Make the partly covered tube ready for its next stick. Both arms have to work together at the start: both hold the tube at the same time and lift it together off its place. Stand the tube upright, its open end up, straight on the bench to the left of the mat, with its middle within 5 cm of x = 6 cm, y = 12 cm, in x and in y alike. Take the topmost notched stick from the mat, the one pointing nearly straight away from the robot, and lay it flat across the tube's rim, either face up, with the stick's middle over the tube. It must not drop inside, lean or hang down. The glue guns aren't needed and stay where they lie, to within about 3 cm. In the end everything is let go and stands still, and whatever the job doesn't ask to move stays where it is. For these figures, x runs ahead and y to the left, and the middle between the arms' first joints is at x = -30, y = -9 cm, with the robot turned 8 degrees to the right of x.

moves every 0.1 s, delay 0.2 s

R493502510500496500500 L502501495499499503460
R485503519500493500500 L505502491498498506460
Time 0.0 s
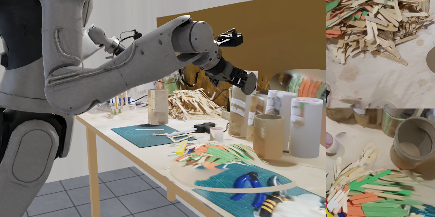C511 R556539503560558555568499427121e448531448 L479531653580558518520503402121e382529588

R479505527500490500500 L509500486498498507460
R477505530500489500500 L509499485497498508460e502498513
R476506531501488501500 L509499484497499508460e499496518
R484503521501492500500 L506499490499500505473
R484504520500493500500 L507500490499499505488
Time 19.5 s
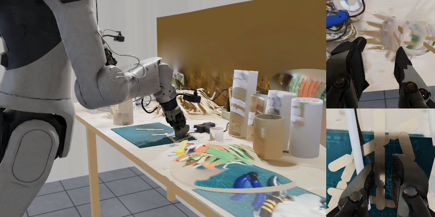C511 R517589556535592520550500413014e461532472 L441533669545587519538500407028e346439634

R499500501500500500492
R499500501500500500492
R499500501500500500492
R500494500
R500489500
R501476501503497495492
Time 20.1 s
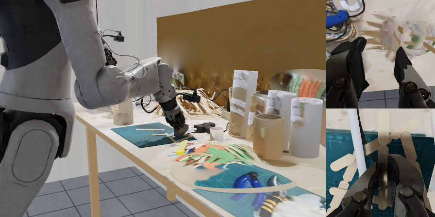C511 R517588556534592520550500413008e461532472 L441533669545587519538500407028e346439634

R502467501506494490492
R500479499504495493492
R500495498
hold
hold
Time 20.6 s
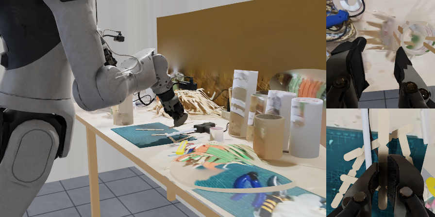C511 R517578556541588526555500416008e461532468 L441533669545587519538500407028e346439634

hold
R491493508500496500492
R481485516499491500492
R470474528499486501492
R464467535499483501492
R462464538500482500492
R462465537500482500492
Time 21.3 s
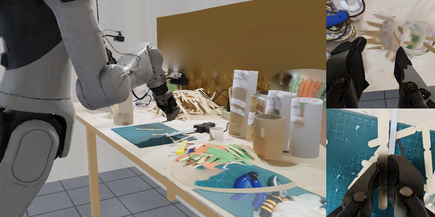C511 R508573563535589529566498425008e465530471 L441533669545587519538500407028e346439634

R462465537499482500492
R463464537499481500492
R480471527498484495492e551460527
R483477524499488497492
R478480523499488499492
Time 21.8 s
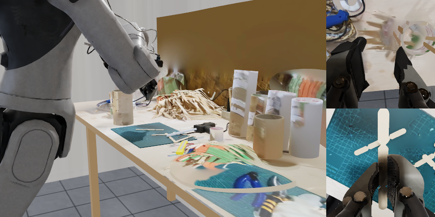C511 R487557582521590537587500450008e482520482 L441533669545587519538500407028e346439634

R484485517500492499492
R483490519500492499492
R478493523499490500492e505482525
R472492527499489501492e505478529
R485492520500493499492
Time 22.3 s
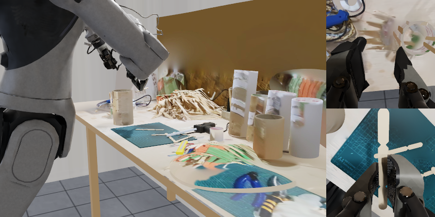C511 R477550592515591539594499466008e488512493 L441533669545587519538500407028e346439634

R483497520500492500492
R478501524499490500492
R475502527499490500492e495482527
R480500521500492501492e500480521
R489500517500493499492
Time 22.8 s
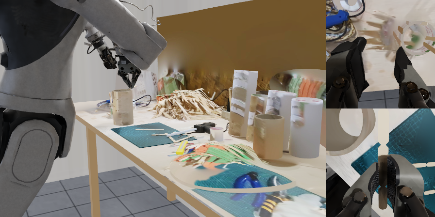C511 R467550603508592539598499482008e487506504 L441533669545587519538500407028e346439634

R489501516499494499492
R486501514499495500492
R488500512500496500492e498487513
R491500510500496500492e501485510
R496499508500497499492
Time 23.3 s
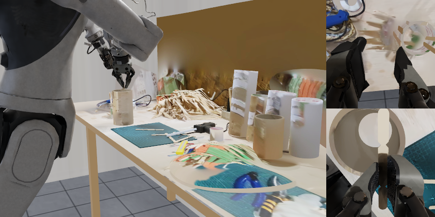C511 R459551611503592539600500493008e485500513 L441533669545587519538500407028e346439634

R496499507500498500492
R495500506500498500492
R495500506500498500492e500490507
R494500505500498500492e501489507
R498499505500498499492
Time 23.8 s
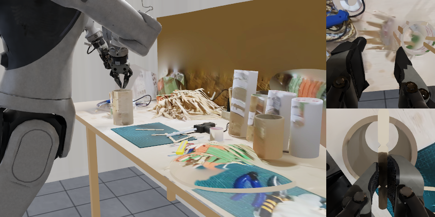C511 R456551615501592539600500498008e484497516 L441533669545587519538500407028e346439634

R498499503
R499499502
hold
hold
R501501501
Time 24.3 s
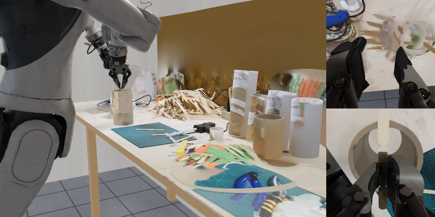C511 R455551616500592539600500500008e484494518 L441533669545587519538500407028e346439634

R502504501
R502505501
R501505500
R500505499
R499505499e502496501
R500505500e503495501
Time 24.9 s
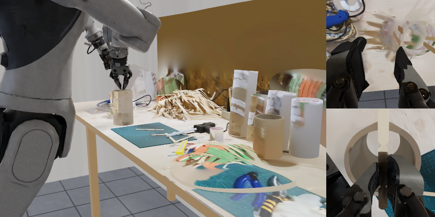C511 R456553617500592539600500500008e484494518 L441533669545587519538500407028e346439634

R503504500
R500500500
hold
hold
hold
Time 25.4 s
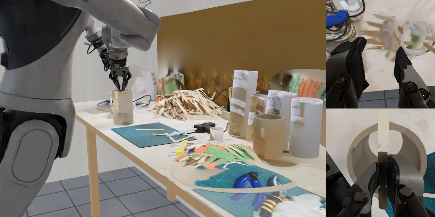C511 R455554617500592539600500500008e484493518 L441533669545587519538500407028e346439634

hold
R501501500500500500514
R501501500500500500511
R500500500500500500508
hold
hold
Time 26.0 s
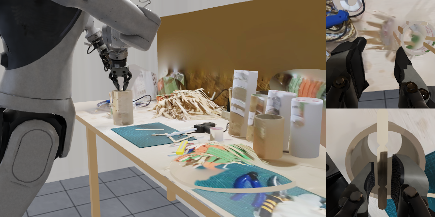C511 R456554617500592539600500500017e484493518 L441533669545587519538500407028e346439634

hold
R500493500
R500487500
R501473499504500500500
R501463497508500501500
R502460491511500500500
R503462486512500500500
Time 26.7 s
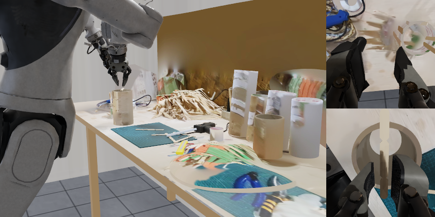C511 R455547616500591542600500500018e486492517 L441533669545587519538500407028e346439634

R502478490508500500500
R503492497
hold
hold
hold
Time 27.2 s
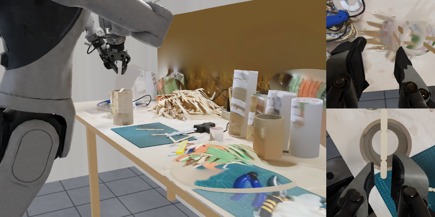C511 R455535613500585553600500500018e493491510 L441533669545587519538500407028e346439634

hold
hold
hold
hold
hold
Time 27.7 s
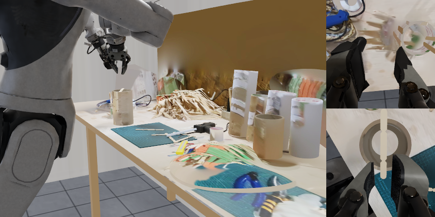C511 R455535613500585553600500500018e493491510 L441533669545587519538500407028e346439634

hold
hold
hold
hold
hold
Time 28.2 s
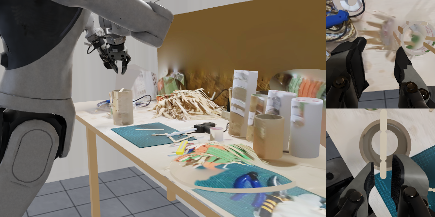C511 R455535613500585553600500500018e493491510 L441533669545587519538500407028e346439634

done
